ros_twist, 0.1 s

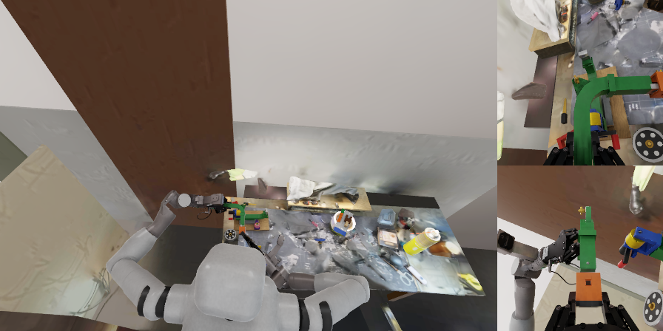R 348 -1 147, 64 74 21, 38 -7 -92, 31. L 473 89 198, 28 -76 -59, -93 -6 -37, 20. Camera -102 -39 1193, 65 4 -76, 8 -100 2

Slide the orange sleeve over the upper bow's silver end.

right_twist: {linear: {x: 0.005, y: 0.001, z: 0.006}, angular: {x: 0.00, y: 0.00, z: 0.00}}
right_gripper: {position: 0.028}
left_twist: {linear: {x: 0.000, y: 0.000, z: 0.000}, angular: {x: 0.00, y: 0.00, z: 0.00}}
left_gripper: {position: 0.007}
